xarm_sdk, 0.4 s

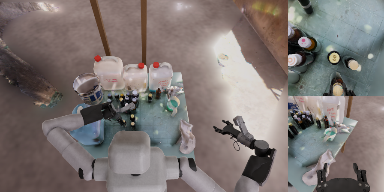R 264 -522 300, 70 42 -58, 51 -86 -2, 70. L 366 127 114, 9 -21 -97, -90 -45 2, 27. Camera -81 -38 1298, 49 0 -87, -1 -100 -1
right.set_servo_cartesian([264.2, -521.7, 299.8, -178.5, -54.5, 29.4])
right.set_gripper_position(850)
left.set_servo_cartesian([365.6, 126.7, 114.4, 179.1, -13.2, -63.4])
left.set_gripper_position(329)

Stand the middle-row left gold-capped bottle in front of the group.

left.set_servo_cartesian([352.0, 118.7, 111.4, 179.7, -13.0, -64.8])
left.set_gripper_position(0)
